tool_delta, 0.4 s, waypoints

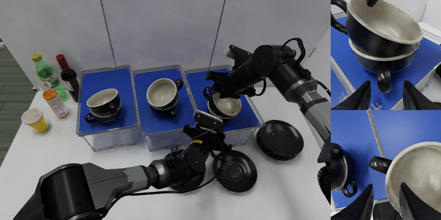R 157 470 433, -31 87 38, 92 38 -13, 29. L 150 557 361, 46 42 78, 86 0 -51, 36. Camera 732, 0 79 61, 100 0 0

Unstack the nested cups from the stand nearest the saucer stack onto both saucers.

R499502529500500500501 L501497523500499500499
